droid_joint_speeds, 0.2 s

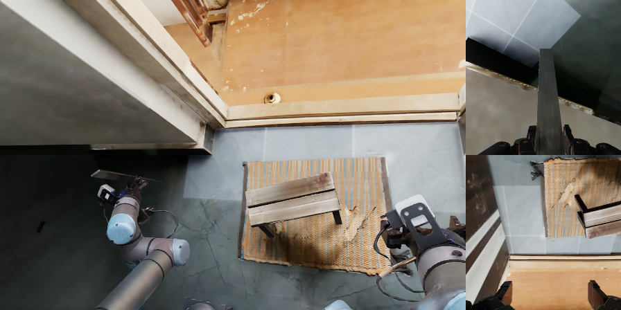R joints 45 -128 111 -94 -70 -40, 371 -333 688, 49 0 -87, 1 100 1, 88. L joints 93 -86 143 -190 -63 -21, 470 557 423, 59 48 -64, -60 80 5, 34. Camera 292 -207 1380, 27 35 -90, 10 -94 -34

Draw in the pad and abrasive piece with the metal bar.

[0.00, 0.00, 0.00, 0.00, 0.00, 0.00, 0.00, 0.68, 0.39, -0.13, -0.57, -0.24, 0.35, 1.00]
